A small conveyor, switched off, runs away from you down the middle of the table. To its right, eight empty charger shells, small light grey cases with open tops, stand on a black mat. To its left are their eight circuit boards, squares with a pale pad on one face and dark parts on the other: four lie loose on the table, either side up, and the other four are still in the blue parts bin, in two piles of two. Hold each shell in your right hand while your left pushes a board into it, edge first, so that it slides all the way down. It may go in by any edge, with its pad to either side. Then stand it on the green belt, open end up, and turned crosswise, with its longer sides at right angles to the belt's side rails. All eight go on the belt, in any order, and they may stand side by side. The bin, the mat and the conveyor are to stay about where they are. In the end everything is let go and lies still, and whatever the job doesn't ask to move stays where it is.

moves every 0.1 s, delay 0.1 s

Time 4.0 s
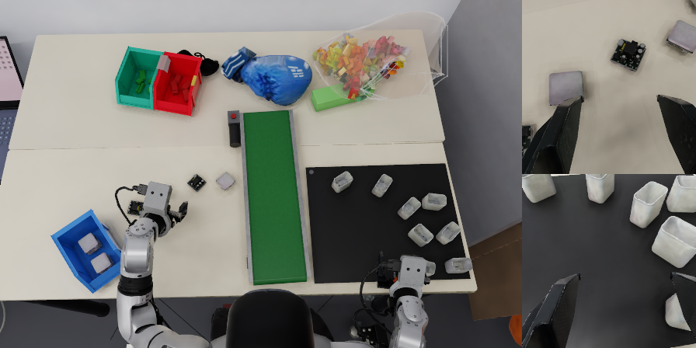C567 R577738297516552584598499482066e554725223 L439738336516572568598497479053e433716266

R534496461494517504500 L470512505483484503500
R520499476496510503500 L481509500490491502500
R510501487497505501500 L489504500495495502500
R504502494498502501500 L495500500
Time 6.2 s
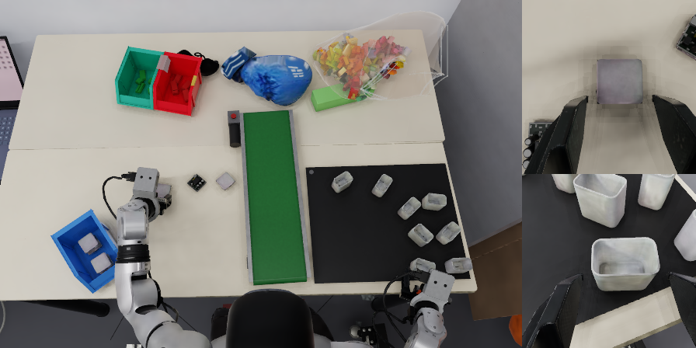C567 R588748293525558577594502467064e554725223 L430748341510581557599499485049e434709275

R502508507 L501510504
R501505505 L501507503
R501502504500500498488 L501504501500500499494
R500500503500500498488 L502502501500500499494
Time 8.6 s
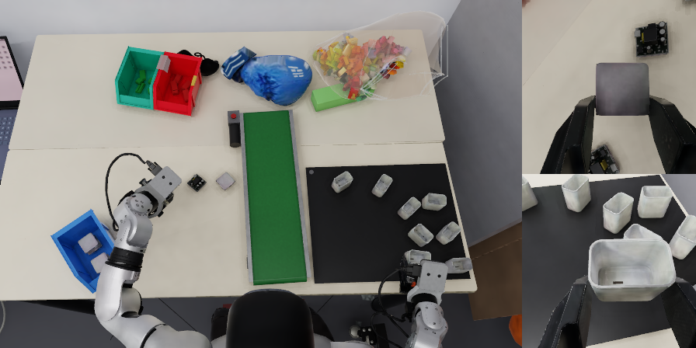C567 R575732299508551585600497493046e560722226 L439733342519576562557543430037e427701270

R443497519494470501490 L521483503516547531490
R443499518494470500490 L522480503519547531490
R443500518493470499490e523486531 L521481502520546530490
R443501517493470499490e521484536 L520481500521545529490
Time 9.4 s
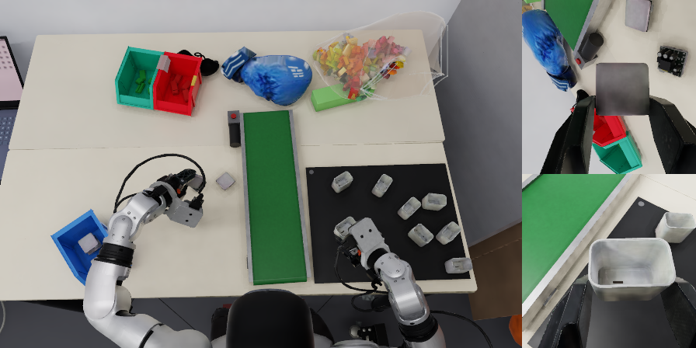C567 R536727314453561564577493563046e571712252 L456720342543564563437572470037e426693271

R449504515492471496490 L523481488524546520490
R450504517494472495490 L526482484524546517490
R452504518495472495490 L526479482525547514490
R452504519496472494490 L528478481527547510490
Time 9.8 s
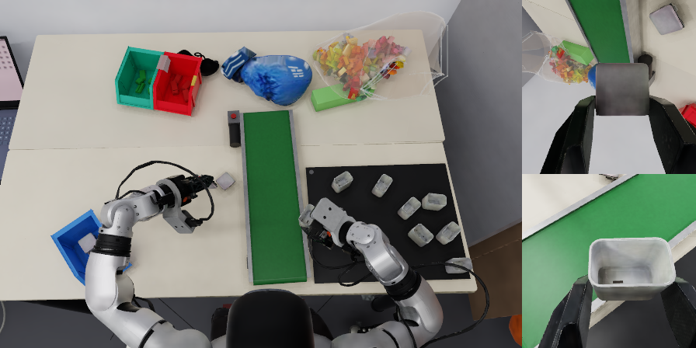C567 R518725319438565543552494585046e569706268 L465714338562558553423559525037e427690275

R452503520496472494490 L530479480528548508490
R458502519497476494490 L533483481530547505490
R465502518499479494490 L535484483532547503490
R473500516500483495490 L535491486533544501490
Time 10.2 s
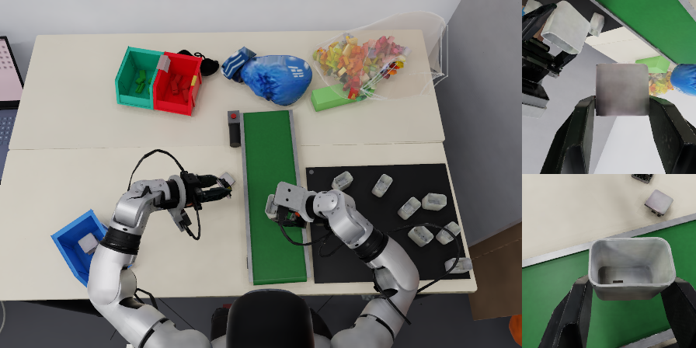C567 R500726324431570517520495598046e557700283 L477707331582549528451535580037e429687277

R477497516501485496490 L534496489534541499490
R488496512501492498490 L526503494527531497490
R496495509502497499490 L519505498522522497490
R499494505 L508502502513511498490
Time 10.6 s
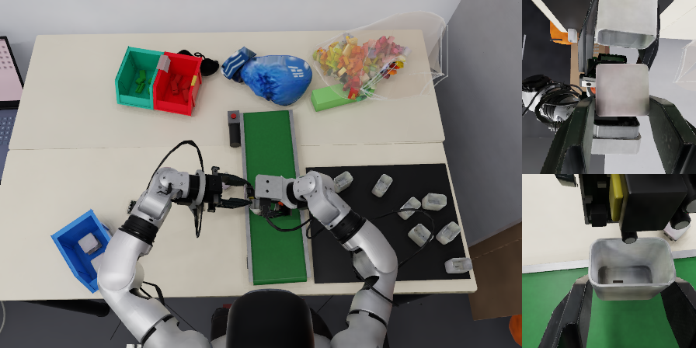C567 R493727327433574505503496600046e548697289 L490707326590543503496503600037e433686282

R498492504 L502497503508504498490
R497491504 L499495504503500498490
R497491504 L499494504502499498490
R498492504 L499494504
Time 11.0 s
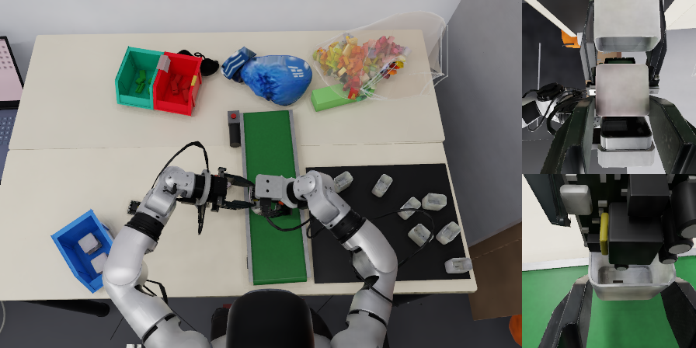C567 R493727328433574505502495600046e548697289 L491709326591542499503495600037e435686283

R499495503 L499494503
R499497502 L500495503
R499498501 L500495502
L500496502
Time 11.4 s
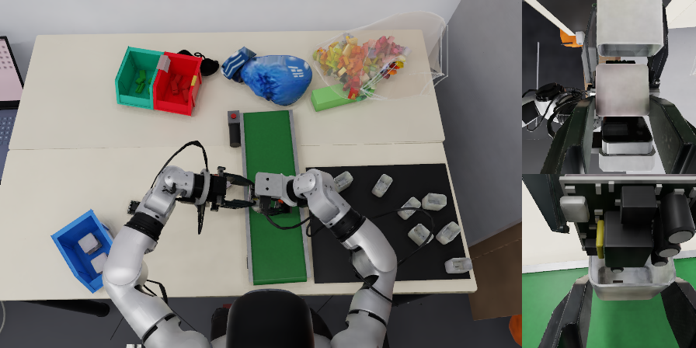C567 R493726329433574506503494600046e548696290 L491708326591541500503495600037e435686283

L500498500
L500499500
hold
hold
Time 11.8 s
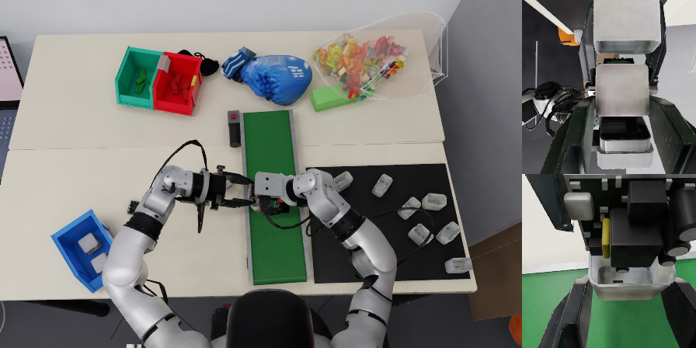C567 R493725329432573506503494600046e548696290 L491707327591541500502494600037e435686283

hold
L498502502
L497504504
L498506504
L499509502
L500511500
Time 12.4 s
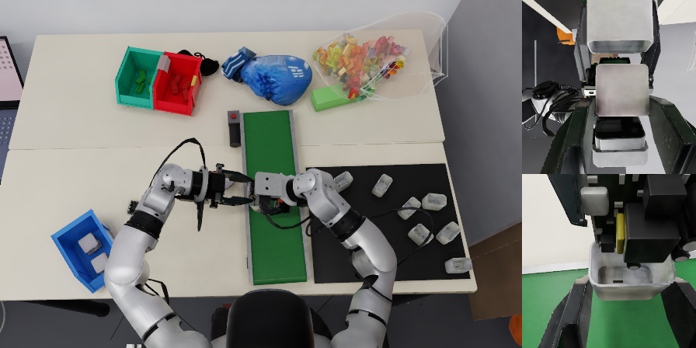C567 R493725329432573506503494600046e548696290 L491708328592540501502493600037e436686284

L500512500e503495502
L500512500e503494502
L498511501
L497513501
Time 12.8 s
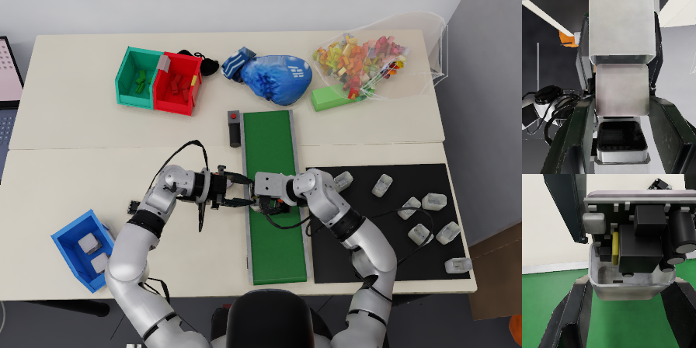C567 R493725329432573506503494600046e548696290 L491711328591540500503494600037e437685284

L499512501
L501514501
L502514501e505499504
L501510501e504497503
